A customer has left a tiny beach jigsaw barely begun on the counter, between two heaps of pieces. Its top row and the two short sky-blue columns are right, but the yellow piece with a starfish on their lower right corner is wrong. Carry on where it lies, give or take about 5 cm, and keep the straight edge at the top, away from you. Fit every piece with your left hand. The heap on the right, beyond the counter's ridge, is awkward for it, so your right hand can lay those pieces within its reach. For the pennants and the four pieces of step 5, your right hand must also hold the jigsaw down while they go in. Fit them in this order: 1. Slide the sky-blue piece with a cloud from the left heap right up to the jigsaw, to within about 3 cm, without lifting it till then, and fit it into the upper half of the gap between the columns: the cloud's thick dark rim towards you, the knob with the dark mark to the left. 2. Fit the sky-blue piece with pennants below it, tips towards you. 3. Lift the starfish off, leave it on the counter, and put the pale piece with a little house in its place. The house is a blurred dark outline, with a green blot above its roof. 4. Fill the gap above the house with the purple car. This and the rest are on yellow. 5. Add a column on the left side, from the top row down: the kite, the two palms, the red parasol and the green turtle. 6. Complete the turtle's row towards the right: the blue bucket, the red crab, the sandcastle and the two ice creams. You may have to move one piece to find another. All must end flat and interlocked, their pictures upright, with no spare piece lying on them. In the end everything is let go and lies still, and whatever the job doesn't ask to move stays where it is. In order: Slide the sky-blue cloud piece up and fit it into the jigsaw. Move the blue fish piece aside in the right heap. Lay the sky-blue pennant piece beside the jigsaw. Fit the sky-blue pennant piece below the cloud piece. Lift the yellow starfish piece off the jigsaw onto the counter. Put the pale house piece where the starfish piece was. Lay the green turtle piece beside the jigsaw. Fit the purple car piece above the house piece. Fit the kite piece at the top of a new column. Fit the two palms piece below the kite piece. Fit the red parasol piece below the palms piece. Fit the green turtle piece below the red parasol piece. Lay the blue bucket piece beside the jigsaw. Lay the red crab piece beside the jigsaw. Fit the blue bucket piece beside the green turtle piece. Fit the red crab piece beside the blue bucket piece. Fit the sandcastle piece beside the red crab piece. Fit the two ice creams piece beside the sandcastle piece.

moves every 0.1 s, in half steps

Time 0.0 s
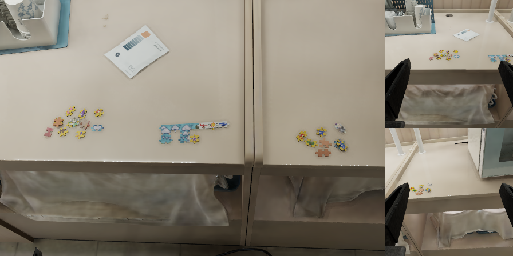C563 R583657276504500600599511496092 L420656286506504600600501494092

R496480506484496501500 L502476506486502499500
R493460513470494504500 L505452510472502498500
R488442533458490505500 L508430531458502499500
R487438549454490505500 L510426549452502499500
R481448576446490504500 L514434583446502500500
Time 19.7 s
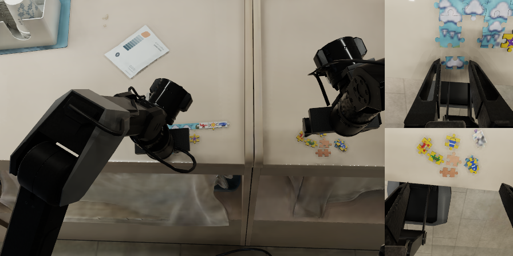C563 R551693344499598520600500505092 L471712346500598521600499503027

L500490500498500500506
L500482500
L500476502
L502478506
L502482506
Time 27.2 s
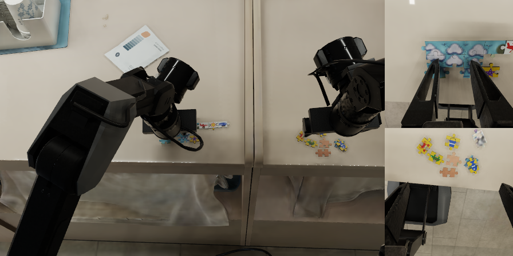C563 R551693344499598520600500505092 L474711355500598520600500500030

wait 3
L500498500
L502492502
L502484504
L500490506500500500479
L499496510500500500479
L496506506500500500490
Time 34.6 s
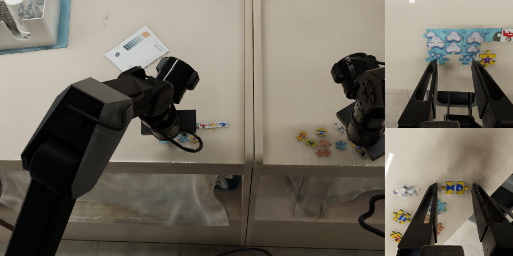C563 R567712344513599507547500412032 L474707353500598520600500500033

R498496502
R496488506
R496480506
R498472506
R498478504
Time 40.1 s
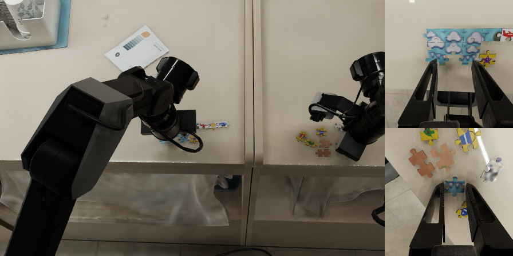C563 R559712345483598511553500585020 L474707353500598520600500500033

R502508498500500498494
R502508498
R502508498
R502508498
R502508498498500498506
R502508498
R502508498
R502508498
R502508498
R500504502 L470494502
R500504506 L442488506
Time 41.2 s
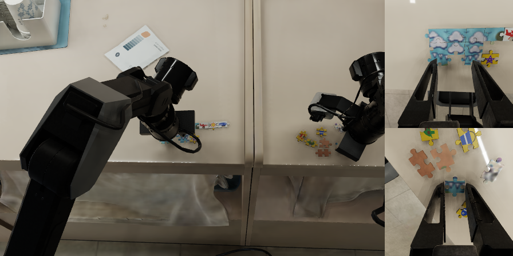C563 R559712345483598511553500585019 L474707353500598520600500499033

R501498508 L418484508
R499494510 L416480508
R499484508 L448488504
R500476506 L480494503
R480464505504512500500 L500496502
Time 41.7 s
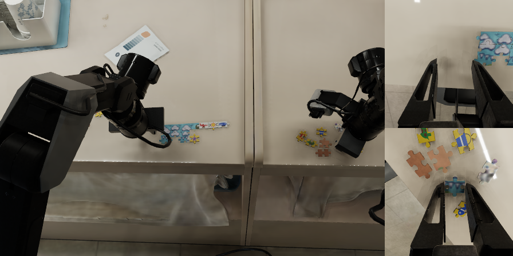C563 R559711346484598509555501583019 L459705354499598519600501501033

R460454507504522500500 L500496502
R433452517506526502500 L500496502
R424458526508534501500 L502496502
R408472527510540501500
R393486524508544503500
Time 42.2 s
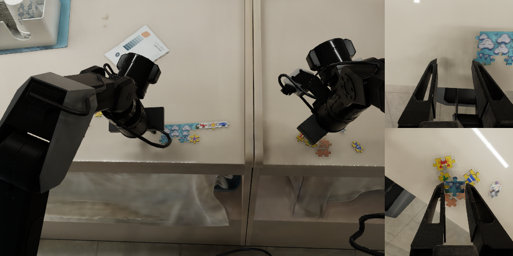C563 R542703350489598518581498559019 L459705354500598519600500500033

R385494514509542507500
R384492510509542509500
R386490502511542511500
R386488498511540513500
R395490492509534515500
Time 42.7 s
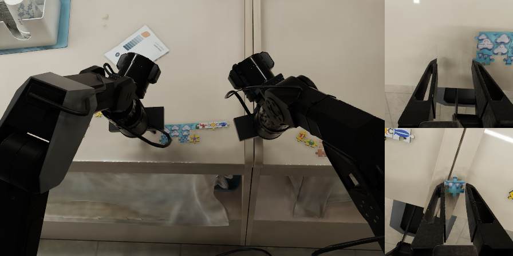C563 R517704351490596528597503524019 L459705354500598520600500500033

R405490491509530515500
R423492489507526514500
R431490489507522512500
R451510485505510508500
R467530480
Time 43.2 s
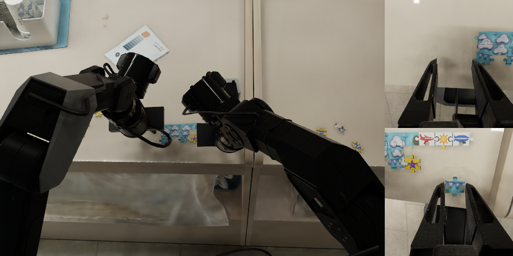C563 R498705347487593535599513503019 L459705354500598520600500500033

R481538481
R487536481
R491520491
R496508496
hold
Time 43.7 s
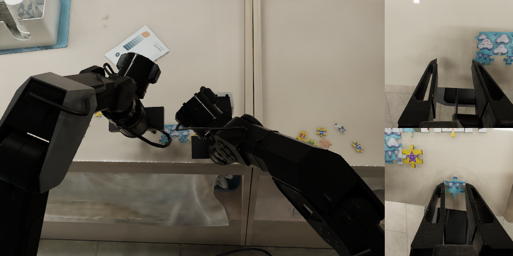C563 R496711345487593536599513503019 L459705354500598520600500500033

R502504498
R502502498498500500514
R502502498498500498506
R504502498
R504502496
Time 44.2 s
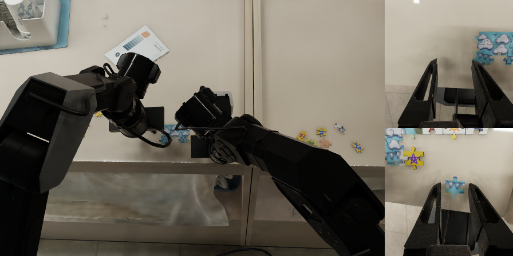C563 R495711346487592536599513503025 L459705354500598520600500500033

R502494500
R500486502
R498478504
R496470506
R494472506
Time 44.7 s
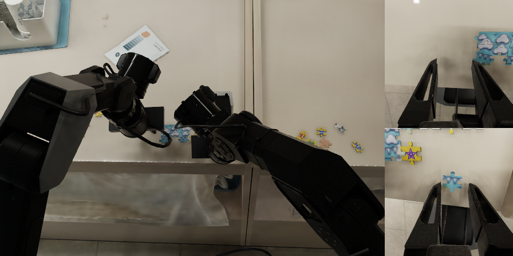C563 R496710345489594533599511503025 L459705354500598520600500500033

R494478506
R494482506
R494482506
R494482506
R494482506
R496486506
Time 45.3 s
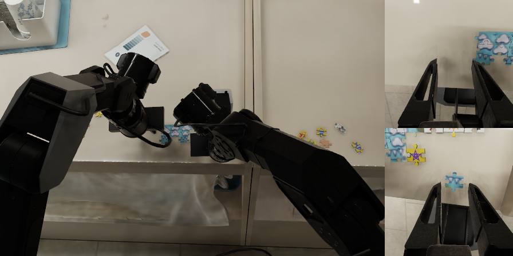C563 R496709345488593534599511503025 L459705354500598520600500500033

R498492504
hold
hold
hold
R513484509500480502504
R525468518498462504500
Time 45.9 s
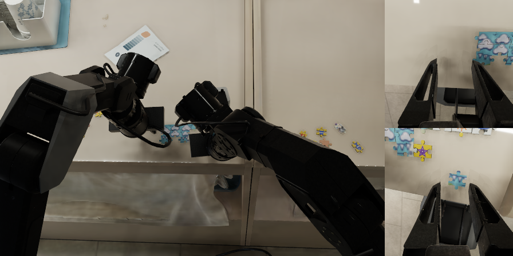C563 R495707345485593533599512511026 L459705354500598520600500500033

R550464528502452506493
R560472532507442508491
R572490523515432511495 L522500500500500500489
R580498520521424515500 L544502501500500500489
R581504510525434512500 L582504494500500500494
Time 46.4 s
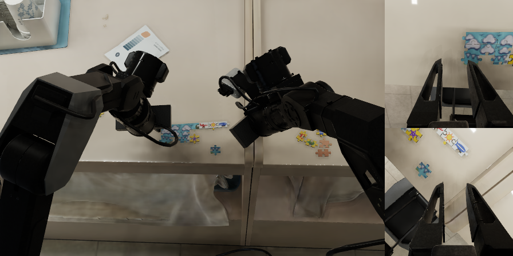C563 R509700352456586526567513573020 L465704354501598520600499501024

R575506507529444512500 L603510487
R560504498529454512500 L613512478
R550504492527462510500 L612510474
R532504494514480505500 L590510473
R516504497 L571508477
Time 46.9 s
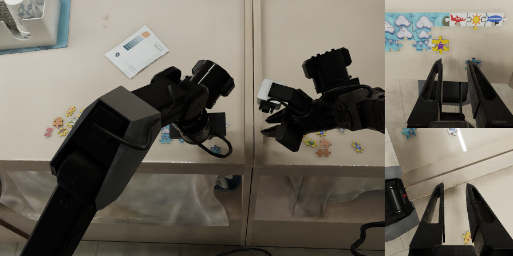C563 R521700352441577525539500592020 L490705349501598519600499500024

R502502498 L539516481
L517524487
R500502496 L505528490
L503524490
L501520492
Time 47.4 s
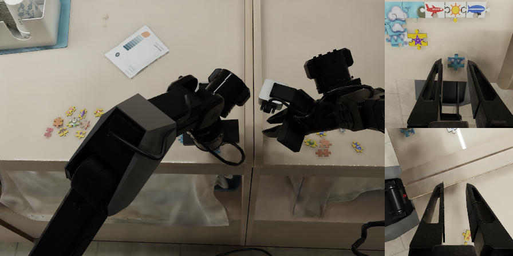C563 R521700352441577525539500592020 L495708347502598520600498500024

L500512494
L498508498
L498506498
L498506498
L498506498
L498506498
L500504498
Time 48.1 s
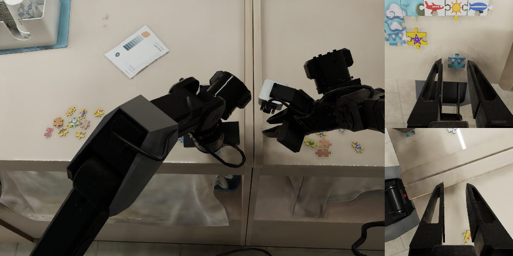C563 R521700352441577525539500592020 L494709346501598520600499500024

hold
hold
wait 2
L502506494
L503510490
L503510490
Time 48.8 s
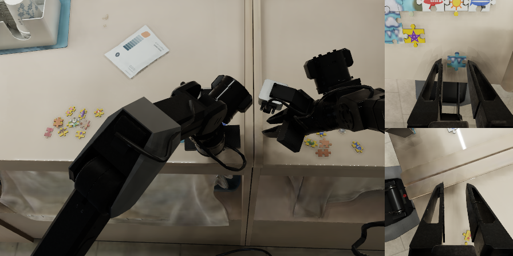C563 R521700352441577525539500592020 L495711345500598519600500500024

L504506496
L502506500
L500508500
L500510498
L500508498
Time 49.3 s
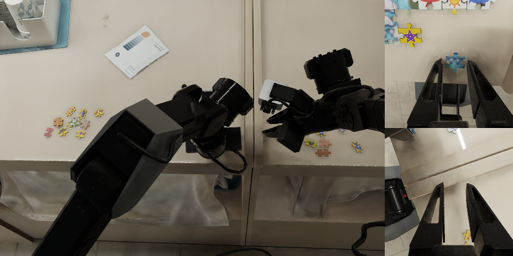C563 R521700352441577525539500592020 L495712345501598520600499500024

L500506500500500500491
L500506500500500500491
L500506498500500500495
L500504498
L502496500
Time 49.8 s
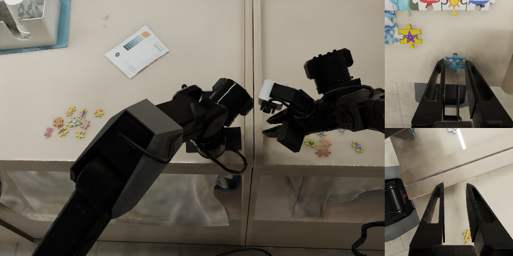C563 R521700352441577525539500592020 L495712345501598521600499500019

L502488502498500500506
L502482500
L502476502
L502478504
L502486502
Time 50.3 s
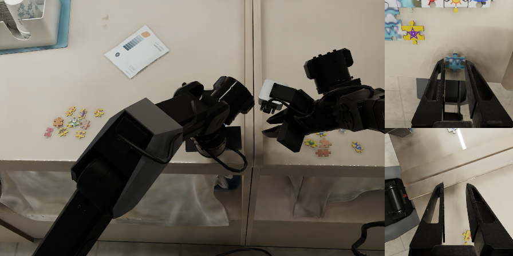C563 R521700352441577525539500592020 L495710345499598519600501501019

L502490502
L502490502
L502490502
L502490502
L502490502
L500494502
hold
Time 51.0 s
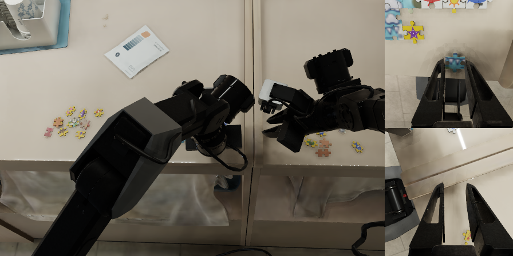C563 R521700352441577525539500592020 L495709345500598519600500501019

hold
hold
L482492507
L467484514
L438482525502496500500
L420486530
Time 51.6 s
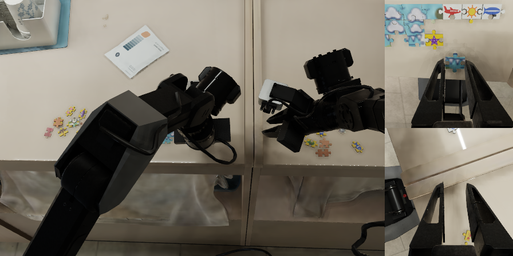C563 R521700352441577525539500592020 L488706348500598520600500500019

R483502515 L421494520
R468504532 L437498515500494500500
R438508553 L460510507
R420512564 L478520506
R420510556 L486522505
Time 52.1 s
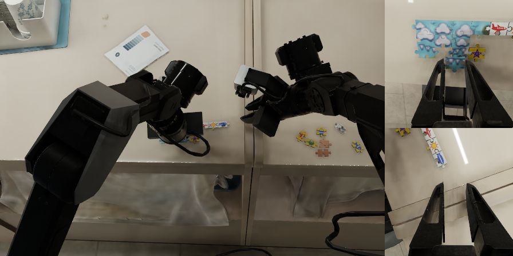C563 R509701361441576525539500592020 L477706351500598521600499503019

R431508543 L486520503
R459518517 L490516501
R478530496 L492512499
R489536485 L496508500
R491534485 L496508500
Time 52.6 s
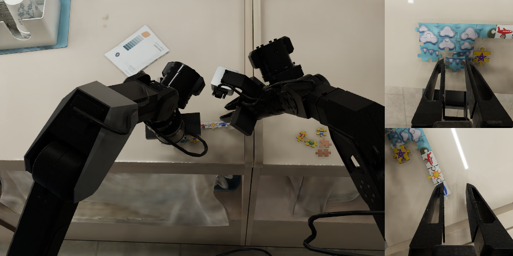C563 R500706363440576525538499592020 L476708352500598521600499503019

R495520492 L496506500
R500514496 L496506500
R502508500 L496506500
R502506502 L498504500
R504506500
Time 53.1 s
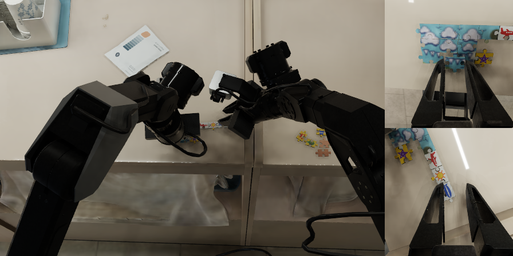C563 R500708362440576525538499592020 L476709352500598521600500503019

R504506500
R502504500
hold
hold
hold
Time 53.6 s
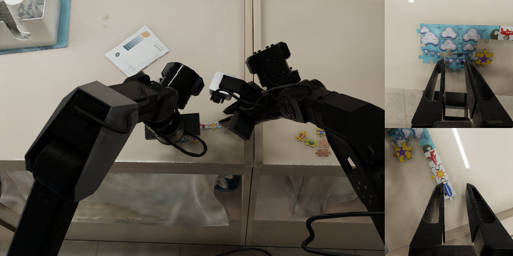C563 R500708362440576525538500592020 L476709352500598521600500503019

hold
hold
R498506496500500500479
R493510492500500500479
R493510490500500500493
R493508490 L496504498
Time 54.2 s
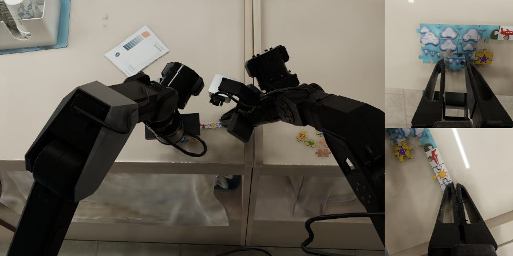C563 R499710362441576525539500592000 L476709352500598521600500503019

R496506494 L492508497500502500500
R498508496498500498500 L490510497
R500508494 L492508501
R498506494 L496504502
R498504496
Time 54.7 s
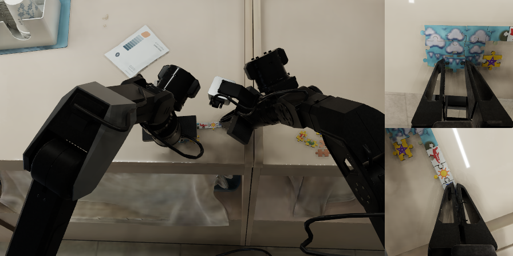C563 R499711361441576526539500592000 L474711352500598521600500502019

R498502496
R498502496
R498502496
R498502496
R498502496
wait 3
L500500500500500500514
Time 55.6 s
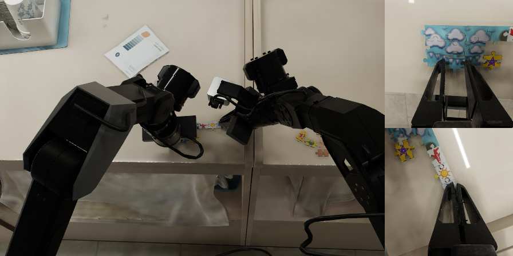C563 R499711361441576525539499592000 L474711352500598521600500502019

hold
L500500500500500500496
L500500500500500500490
L500500500500500500495
hold
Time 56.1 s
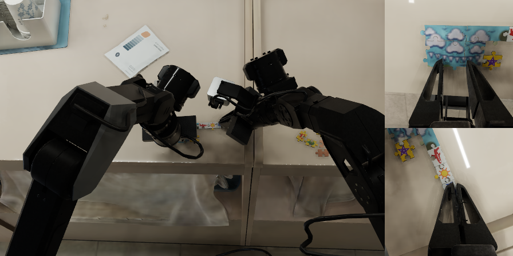C563 R499711361441576525539499592000 L474711352500598521600500502022

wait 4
L502492502
L502484504
L500488506500500500487
L499494510500500500487
L498502506500500500493
L498512504
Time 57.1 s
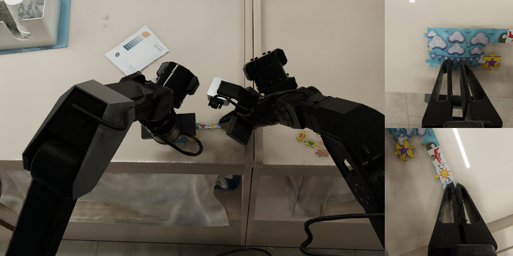C563 R499711361441576525539499592000 L474710352500598520600500502007

L500514500
L500514500
L500508502
L500506500
L502498500
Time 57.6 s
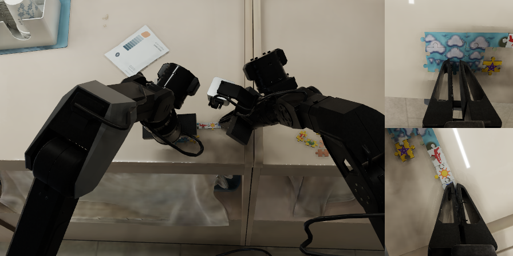C563 R499711361441576525539499592000 L474711353500598521600500502007

L504488504
L503478488498500500527
L502472470500500500527
L504474478502500500515
L507484489
